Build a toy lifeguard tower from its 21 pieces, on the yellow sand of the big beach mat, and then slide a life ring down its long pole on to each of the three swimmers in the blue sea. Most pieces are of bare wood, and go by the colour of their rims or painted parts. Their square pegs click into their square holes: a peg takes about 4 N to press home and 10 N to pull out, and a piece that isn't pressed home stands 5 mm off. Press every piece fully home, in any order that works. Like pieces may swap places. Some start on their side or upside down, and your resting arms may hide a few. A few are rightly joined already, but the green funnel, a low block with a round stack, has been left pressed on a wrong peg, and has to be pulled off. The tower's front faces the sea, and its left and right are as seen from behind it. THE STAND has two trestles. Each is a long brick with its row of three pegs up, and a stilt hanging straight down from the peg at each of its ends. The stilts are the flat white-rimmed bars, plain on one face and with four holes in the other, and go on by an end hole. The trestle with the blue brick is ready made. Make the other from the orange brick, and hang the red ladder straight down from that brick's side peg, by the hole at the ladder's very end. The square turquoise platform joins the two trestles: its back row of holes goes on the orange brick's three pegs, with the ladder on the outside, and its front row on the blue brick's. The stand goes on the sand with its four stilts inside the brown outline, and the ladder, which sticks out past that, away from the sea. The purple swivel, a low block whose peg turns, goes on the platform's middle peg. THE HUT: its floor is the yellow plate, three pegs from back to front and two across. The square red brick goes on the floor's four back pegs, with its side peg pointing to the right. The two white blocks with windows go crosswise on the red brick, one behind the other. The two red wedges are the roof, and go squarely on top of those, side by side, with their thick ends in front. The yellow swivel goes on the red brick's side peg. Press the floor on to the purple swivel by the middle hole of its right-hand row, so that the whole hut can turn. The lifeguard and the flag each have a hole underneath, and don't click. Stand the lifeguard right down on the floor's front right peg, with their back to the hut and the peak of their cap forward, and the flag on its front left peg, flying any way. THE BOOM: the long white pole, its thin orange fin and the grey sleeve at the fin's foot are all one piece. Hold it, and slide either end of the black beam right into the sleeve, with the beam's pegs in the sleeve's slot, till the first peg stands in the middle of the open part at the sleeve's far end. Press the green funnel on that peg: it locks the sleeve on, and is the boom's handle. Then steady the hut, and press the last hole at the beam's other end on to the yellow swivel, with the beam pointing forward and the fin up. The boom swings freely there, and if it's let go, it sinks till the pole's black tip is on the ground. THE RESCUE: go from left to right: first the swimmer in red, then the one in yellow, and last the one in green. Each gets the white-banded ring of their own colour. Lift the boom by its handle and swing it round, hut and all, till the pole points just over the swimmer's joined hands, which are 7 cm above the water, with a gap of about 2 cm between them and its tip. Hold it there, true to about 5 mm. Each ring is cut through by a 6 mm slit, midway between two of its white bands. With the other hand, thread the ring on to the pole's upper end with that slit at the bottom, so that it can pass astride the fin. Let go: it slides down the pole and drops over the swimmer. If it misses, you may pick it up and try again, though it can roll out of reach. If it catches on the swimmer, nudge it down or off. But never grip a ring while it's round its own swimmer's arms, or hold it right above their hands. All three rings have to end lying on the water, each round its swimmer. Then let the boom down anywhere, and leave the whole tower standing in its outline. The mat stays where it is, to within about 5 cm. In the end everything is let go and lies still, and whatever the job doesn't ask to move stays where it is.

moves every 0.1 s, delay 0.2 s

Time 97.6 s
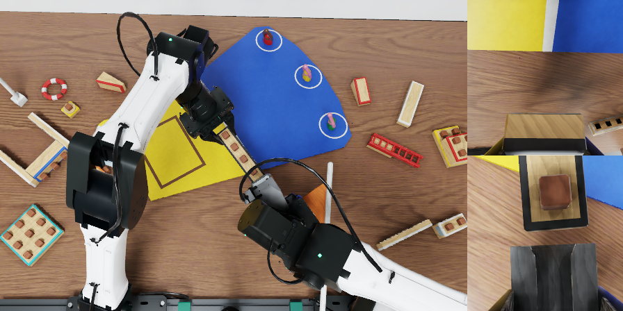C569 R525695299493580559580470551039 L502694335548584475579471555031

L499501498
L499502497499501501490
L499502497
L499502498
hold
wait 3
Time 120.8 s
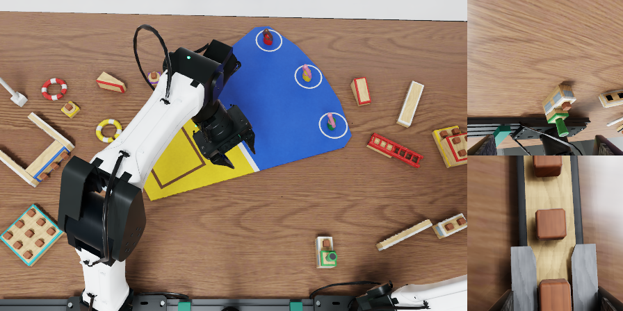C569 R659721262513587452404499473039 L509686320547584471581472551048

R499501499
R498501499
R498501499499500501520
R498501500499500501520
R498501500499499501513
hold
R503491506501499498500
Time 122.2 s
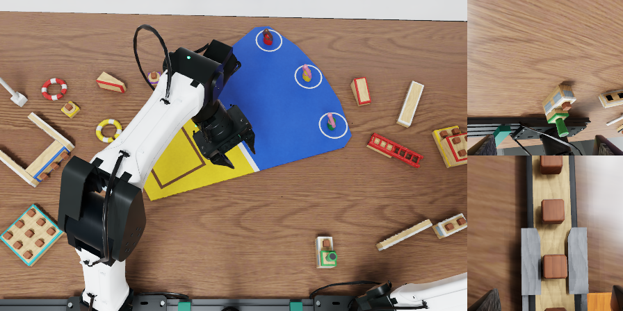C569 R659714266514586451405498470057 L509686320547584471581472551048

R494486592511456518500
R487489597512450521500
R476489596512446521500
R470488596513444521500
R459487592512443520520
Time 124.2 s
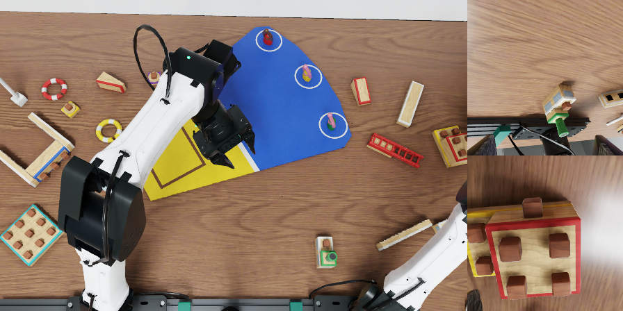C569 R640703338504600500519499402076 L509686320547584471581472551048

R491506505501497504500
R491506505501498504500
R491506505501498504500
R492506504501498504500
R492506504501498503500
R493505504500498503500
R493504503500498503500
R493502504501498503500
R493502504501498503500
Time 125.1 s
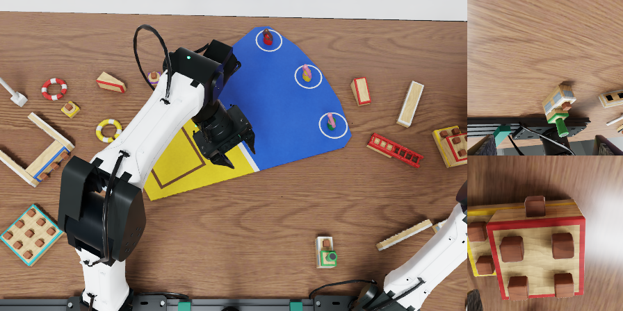C569 R639704339503600500520499402076 L509686320547584471581472551048

R493502504501498503500
R493502504501498503500
R494502504501498502500
R494502504
R494502503
R494502503
R494501503
R494501504
R494500504
R494504504
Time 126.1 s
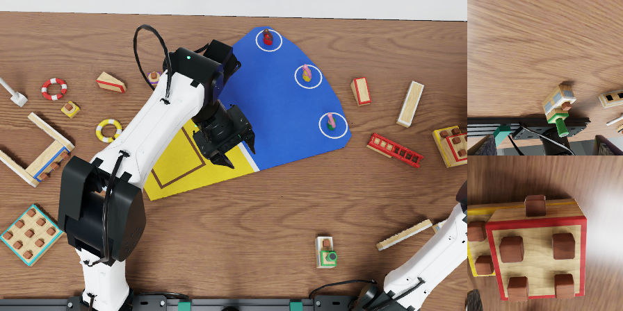C569 R639704339503600500520499402076 L509686320547584471581472551048

R494509504
R493517505501498503500
R493523504501498503500
R492526504501498503500
R491528502500498503500
R491523503500498503500
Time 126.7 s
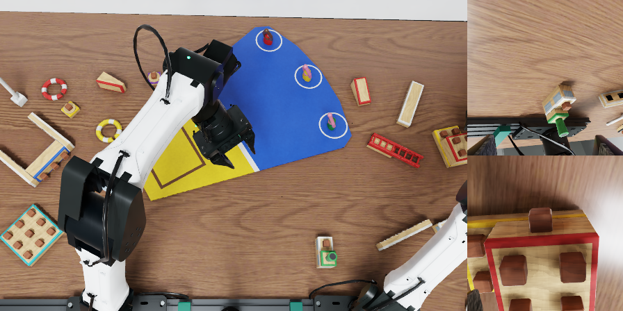C569 R640710340504600501520500402076 L509686320547584471581472551048

R491520503500498503500
R491514503500498503500
R491511503500498503500
R491507503500498503500
R492506504500498503500
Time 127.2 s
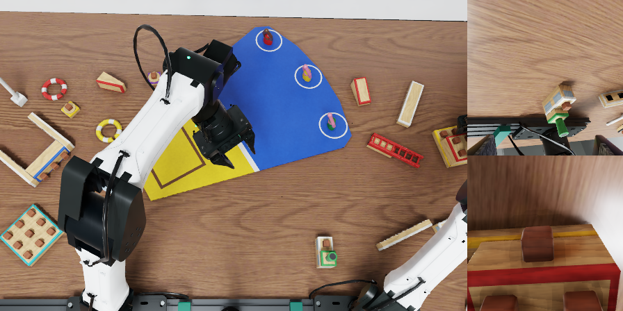C569 R640717339503600501520500402076 L509686320547584471581472551048

R491505504500498503500
R492505504500498503500
R492504504501498503500
R492504504501498503500
R492503504500498503500
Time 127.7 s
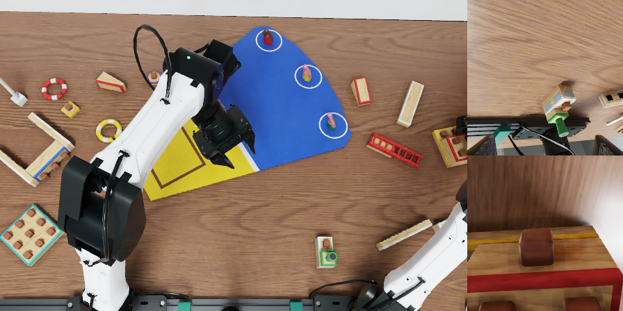C569 R640717339503600501520500402076 L509686320547584471581472551048

R492503504500498503500
R492503504501498502500
R492503504501498502500
R492502504501498503500
R492501504501498502500
R492501504501498502500
R492501504501498502500
R492500504501498502500
R492500504501498502500
R493500504
R494500504
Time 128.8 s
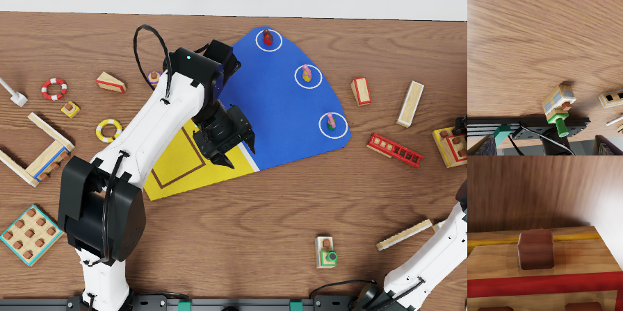C569 R639718339503600500521500402076 L509686320547584471581472551048

R494500504
R494500504
R494500504
R494500504
R495500503
R497500502
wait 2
R500500500500500501460
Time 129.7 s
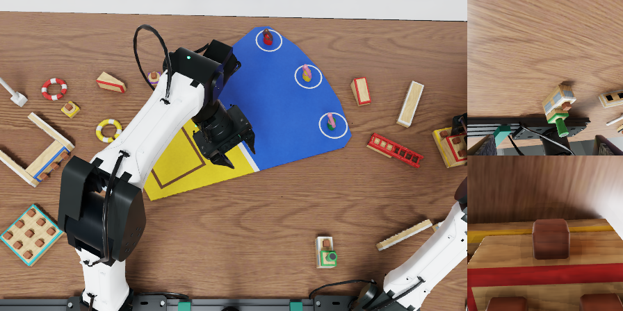C569 R638718340502600501522501402076 L509686320547584471581472551048

R500500500500500501460
R500500500500500500460
R500500499500500500460
R500500499499500500460
hold
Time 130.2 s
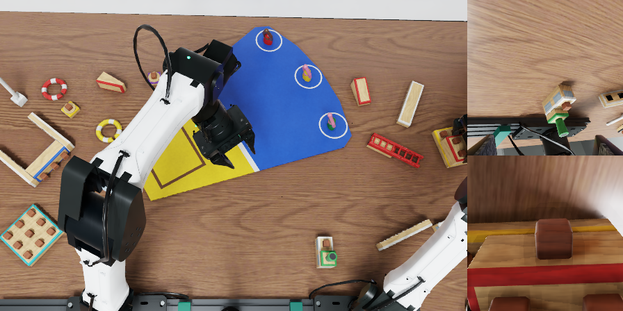C569 R638718340501600501522501403063 L509686320547584471581472551048

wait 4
R503491503501501499490 L492500506500497500500
R505483506502501499490 L484500512500494500500
R503463509505500497490 L464500524500487500500
R500446511507500495490 L448500533500482500500
R482443515507496496490 L436500535500479500500
R467440521508493495490 L432500533500478500500
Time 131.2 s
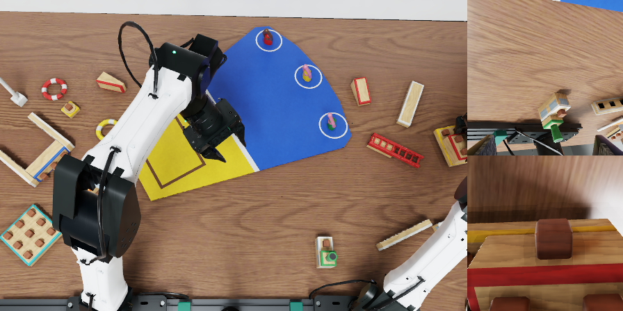C569 R637715340500600500522500403063 L502686325549584476576472559048

R444444523508489496490 L442500524500482500500
R430449521507487497490 L454500517500486500500
R422453513506486497490 L474500509500492500500
R420459504504487498490 L488500504500497500500
R421462496503487499490 L497500501
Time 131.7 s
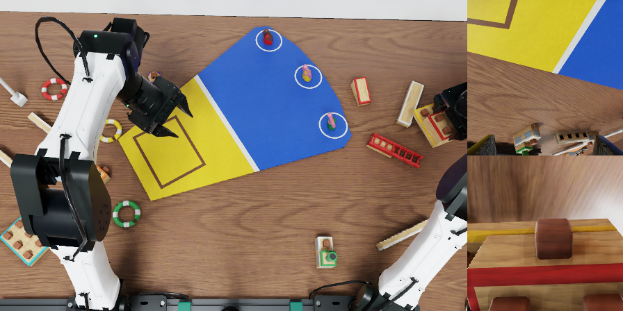C569 R617701348501600502539501408063 L478686339554584491556472578048

R422462492503488499490
R424462485504487500490
R424462480505487500490
R426463472504487500490
R427464467504486500490
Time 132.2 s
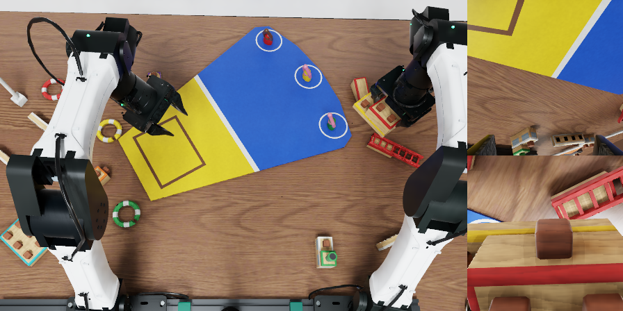C569 R581690348501600502562501422063 L476686339554584492555472579048

R429473466505486501490
R431481467505485501490
R431495467504485501490 L499500502
R430505471504485502490
R431513468503485502490
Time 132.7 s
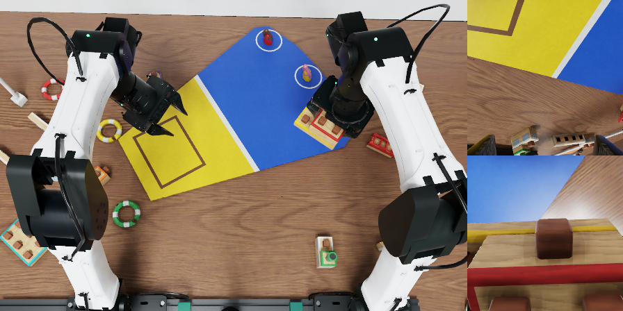C569 R547683337500600503582501442063 L476686339554584492555472579048

R432515465503485502490
R436516458502485502490
R438516454502485502490
R444517448502485502490
R447518445502485502490
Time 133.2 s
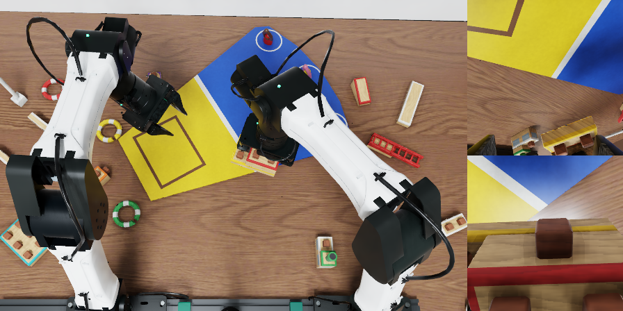C569 R516693322499600503595502470063 L476686339554584492555472578048

R456525441500486500490
R462530441499487499490
R475530454499491499490
R485529466499495499490
R495526484
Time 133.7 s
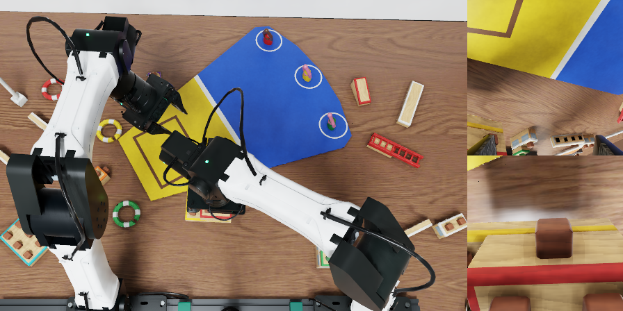C569 R492704298498600502600502498063 L476686340554584492555472578048

R501524496
R502522500501503499490
R503521500
R504515500
R506510500500503499490
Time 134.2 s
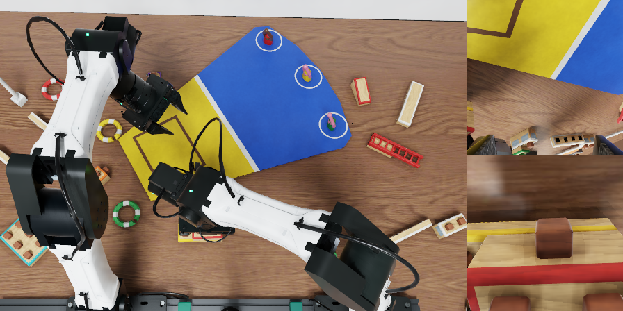C569 R489715292498600501600502503063 L476686340554584492555472578048

R505504500
R502502501
R502501502
R502501502
R501501502
R502501502
R502501502
R501501502
R502501502
R502501502
R501501502
R502501502
R501501502
R502501502
R501501502
R501501502
R501501502
R501501502
R501501502
R502501502
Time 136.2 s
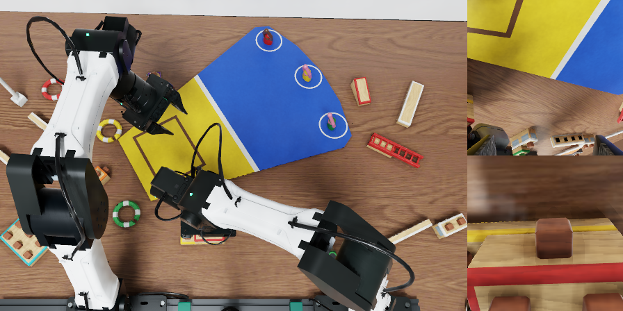C569 R490718291500600501600500503063 L476686340554584492555472578048

R503501501
R503501502
R503501502501501499515
R503501502501501499515
R503501502501501499513
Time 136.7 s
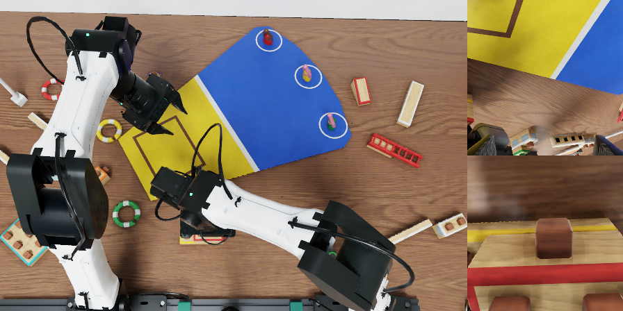C569 R490718291499600501600501502063 L476686340554584492555472578048

R502500502
R499489504502501502500
R495477506503500504500
R496468505503500504500
R494458505504500505500
R500447511504500506500
R509442517503501506500
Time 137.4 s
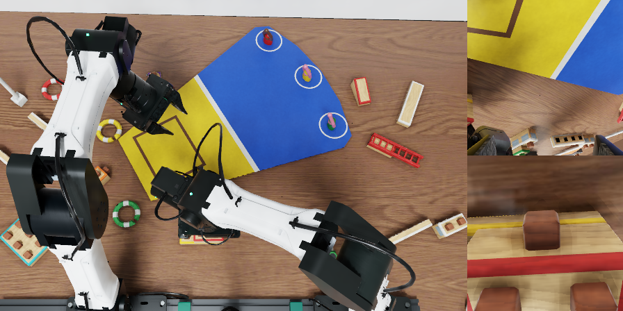C569 R491716291501600500600499501076 L476686340554584492555472578048

R532444519501501503500
R550449520499500501500
R564459515497498501500
R571469510496496501500
R578483497493495501500
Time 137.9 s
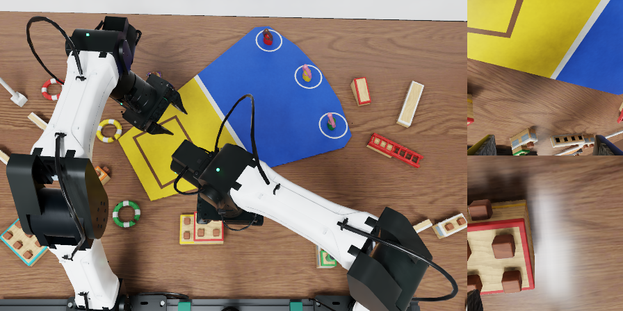C569 R504699295503600498600497496076 L476686340554584492555472578048

R579492490491494501500
R577497477490494503483
R573500470490493505483
R559507465490493507491
R545514466492493507500
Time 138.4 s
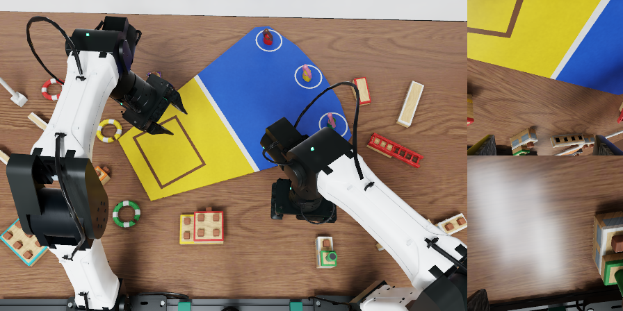C569 R538695291505599487600494492065 L476686340554584492555472578048

R525519472493492506500
R512520479494492505500
R503513490497494504500
R500507495499497503500
R499502499500498503500
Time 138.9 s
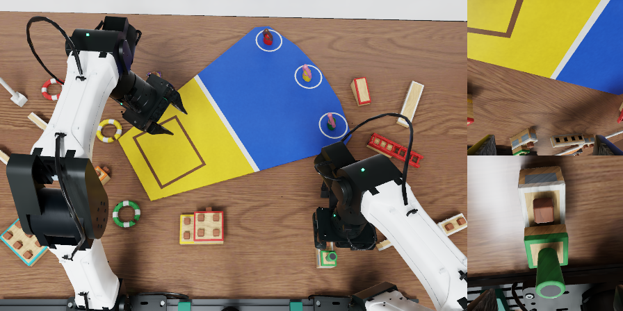C569 R554702279502597475600497497061 L476686340554584492555472578048

R499500499500499503500
R499499499500499503500
R499499499500499503500
R499499499500499503500
R499499499500499503500
R499499499501499503500
R499499500501499503500
R499498500
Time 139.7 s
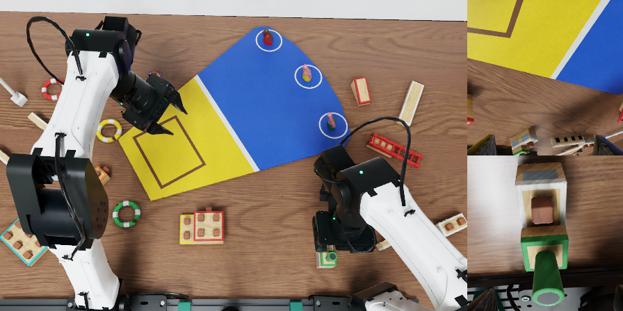C569 R554703278502597474600498499061 L476686340554584492555472578048

R499498500
R499498500
R499498500
R499498500
hold
R499503499
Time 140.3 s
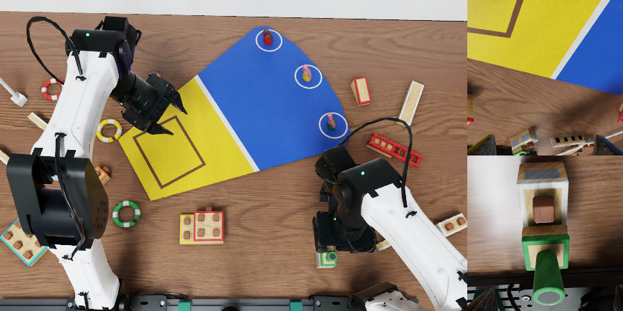C569 R554703278501597475600499499061 L476686340554584492555472578048

R499508498
R499516496
R499521495
R499524492
R499524492498500500500
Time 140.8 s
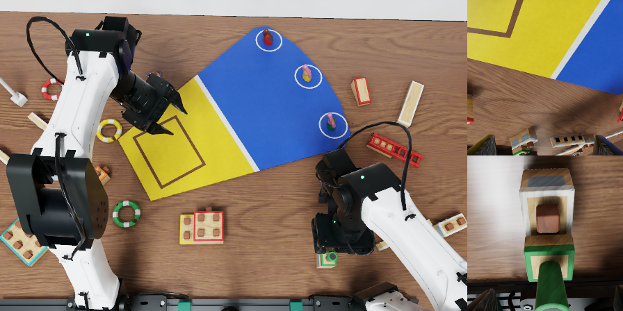C569 R553706277499597476600501499061 L476686340554584492555472578048

R499520491
R499517492
R499511494
R499507495
R499504497
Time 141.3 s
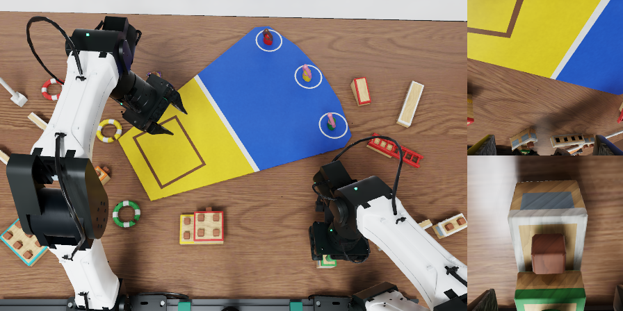C569 R554715275498597476600502499061 L476686340554584492555472578048

R498503497
R498502498
R498502498
R499502498
R499502498
R499502498
R499502498
R499502498
R499501498
hold
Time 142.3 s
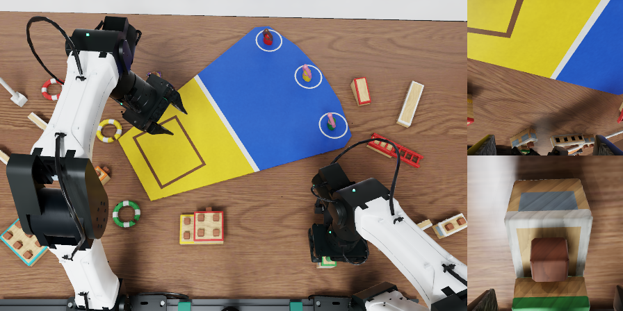C569 R553716275498597476600502500061 L476686340554584492555472578048

hold
R500500500500500500460
R500500500500500500460
R500500500500500500460
R500500500500500499470
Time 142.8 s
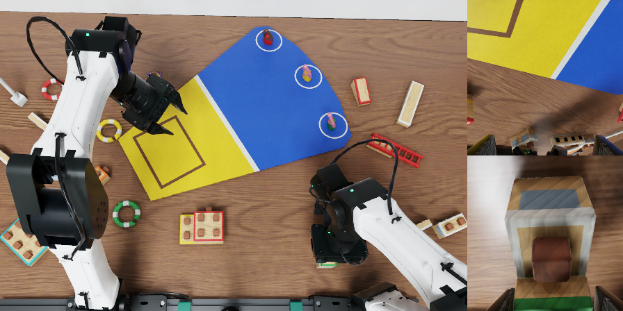C569 R553716274499597475600501499036 L476686340554584492555472578048

R500500500500500499470
R500500500500500500470
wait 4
R498491504502500501490 L507495494503506500505
R497481508505500502490 L514490488507512500505
R495469509505502503490 L522478479516525500500
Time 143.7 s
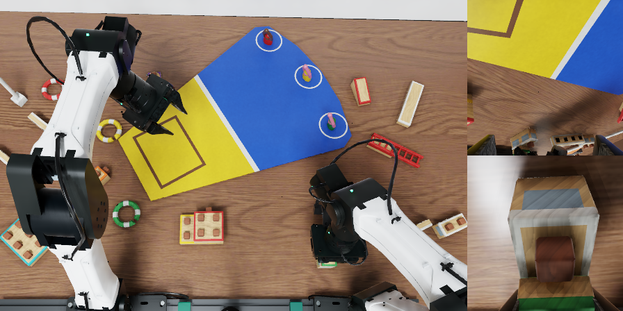C569 R553716274499597475600501499031 L476686340554584492555472578049

R492460512505505504490 L529466470524535500500
R480460514501515507490 L532456460532544499500
R469464513496524511490 L531453456535548498500
R454463515491536516490 L528458452536550498500
R444461515486544520490 L525464451536551499500
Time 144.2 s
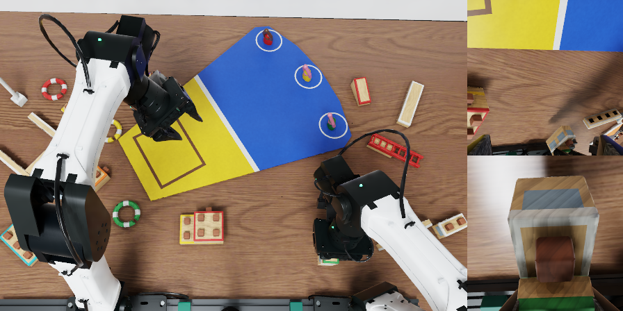C569 R550705275494597475600504493031 L484677331553585493576456548052

R438454517480549522490 L521468449536551499500
R436448517475551523490 L519469448536552499500
R437440517469549524490 L516471446537552499500
R439434517464547524490 L514473445538552499500
R444428518459543524490 L509477445537551499500
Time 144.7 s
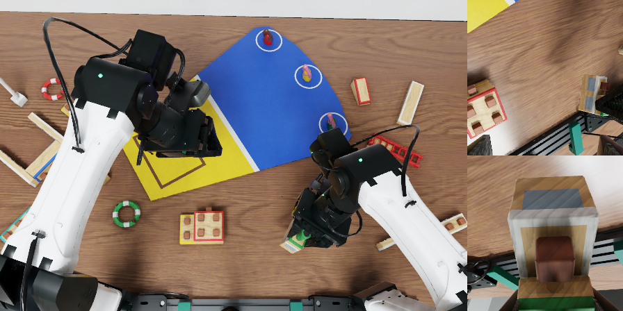C569 R530691282458586471579519442031 L493661312554584498581448473052

R448423518455539524490 L507480445537550499500
R458428516456531522490 L506489455532543499500
R466433513458525520490 L507496464527536499500
R479451509468517515490 L506504480518523500500
R488464507478511510490 L505508491510513500500
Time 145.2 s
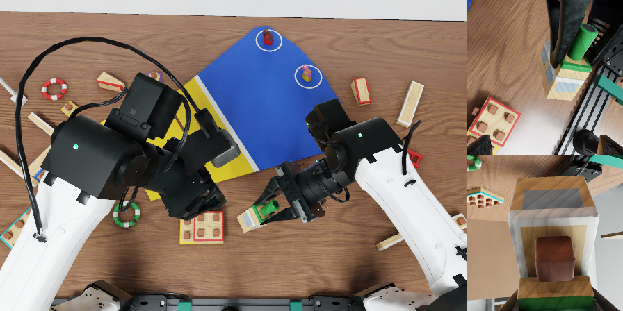C569 R511669290423554467539499408031 L496652292558582502544471415052

R493476507488507507490 L502508495505506500500
R496482507494504505490 L501505495503504500500
R498485506497503504490 L501503494502504500500
R499487506500502504490 L501501494502503500500
R499487506501502504490 L501501494502503499500
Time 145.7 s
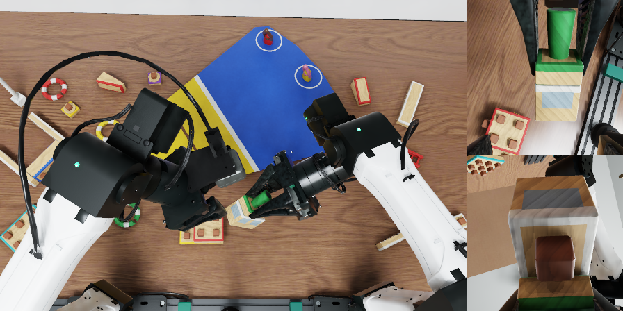C569 R507662291415539465529479407031 L497654290558581503533480408052

R499488506501502504490 L501501494502503499500
R499488506501502504490 L501501494502503499500
R499488506501502504490 L501501494502503499500
R500488506501502504490 L501501494502503499500
R500488506501501504490 L501501494502502499500
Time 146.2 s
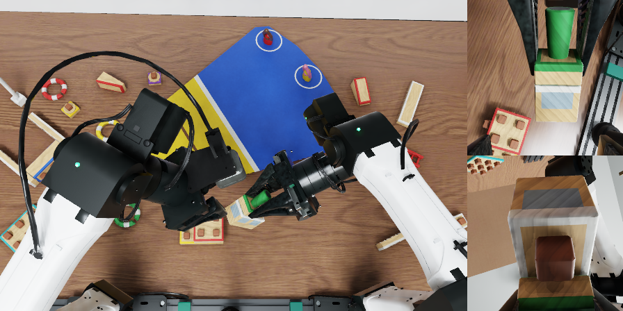C569 R506661291415539465529478407031 L497654290558581503532480407052

R500488506502501504490 L501501494
R499488506502501504490 L501501494
R499488506503501504490 L501501494
R500488506503502504490 L501501494
R500488506503501504490 L501500495
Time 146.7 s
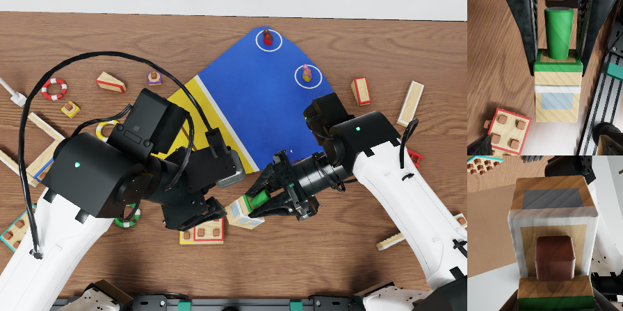C569 R506661291415539464528477407031 L497654290558581503532481407052

R500488505502501504490 L501500497
R500488506503501504490
R499488506503501504490
R499488506503501504490
R500488506503501504490
R500488506503501504490
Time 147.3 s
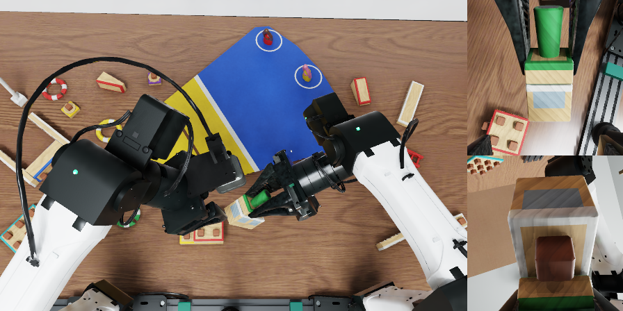C569 R506661291415539464528477407031 L497654288559581503530482406052

R499488506503501504490
R499488506503501504490
R500488506503502504490
R500488506503501504490
R500488505502501504490 L501504499
R500488506502501504490 L503508499499500499500
R500488506503501504490 L507516498499500498500
R499488506503501504490 L510522497498499497500
R500488506503502504490 L512524495497498497500
R500488506503502504490 L513523495496498498500
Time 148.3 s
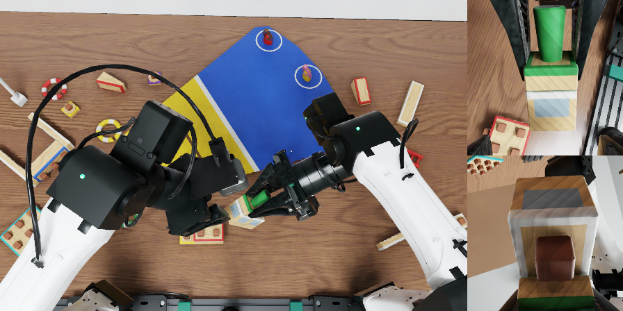C569 R506661291415539464528477407031 L499658289560580504529483406052

R500488505502501504490 L513521497496498499500
R500488505502501504490 L513519499497498500500
R500488506503501504490 L509515500497497500500
R500488506503501504490 L506511500498497501500
R500488506503501504490 L502507500498497501500
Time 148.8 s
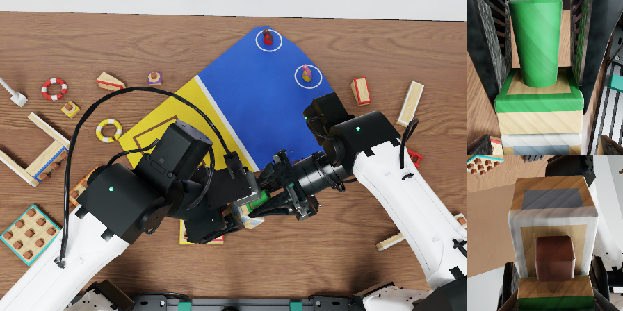C569 R506661291415539464528477407031 L505666287563578503528481406052

R500488506503501504490 L500504501
R500488506503501504490 L499502501
R500488506503501504490
R500490504502501504490
R499494502
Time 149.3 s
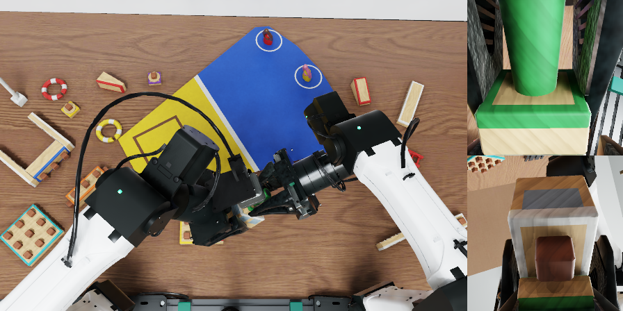C569 R506660291414538465528478407031 L506669287563578503529480406052

R500497501
R500498501
R500498501
hold
hold
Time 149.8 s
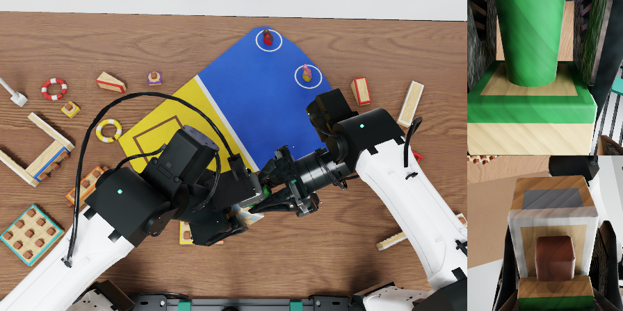C569 R506659292413537466528480406031 L506669287562578503530480407052

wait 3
L500500500500500500460
L500500500500500500460
L501499499499501500468
L501499498499501500469
L501499499499501500469
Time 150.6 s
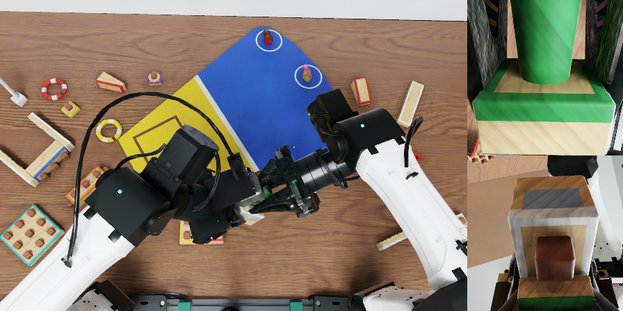C569 R507658292413536466528479406031 L506669288562579504531481407031

L501499498499501500469
L501499498
L501499498
L501499498
L501499498
L501499498
L501499498
L501499498
L501499499
L502499499
L502498499
L502498499
L502498499
L502498499
L502498499
L502498499
L502499499
L502499499
L502499499
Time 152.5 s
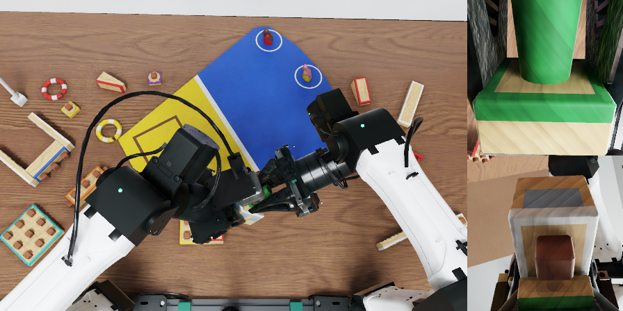C569 R506658292413536466528479406031 L506669288561579504531481407031

L502499498
L502499498
L502499499
L502499499
L502499499
L502499498
L502499498
R501498501 L497503498499500501490
R502495502500501501490 L492508498499499502490
R504493503501501502490 L489511497498499503490
R504491504500501503490 L486515495498498505490
R505491506501502504490 L485518494498498506490
R504490508502502504490 L482521495498498507490
R505490508502502505490 L479525494497497508490
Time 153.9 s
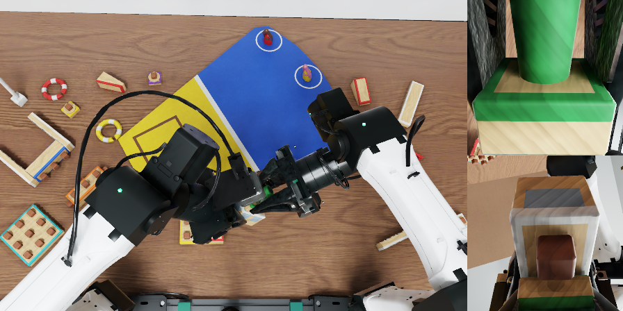C569 R507658292414537465528479406031 L506668287562578504530480407031

R505490509502503505490 L477527492496497509490
R505490510502503505490 L475530492495496511490
R506489510502504505490 L474531492495496512490
R506488511503504506490 L473532491495496512490
R507487511503504506490 L471534490494496513490
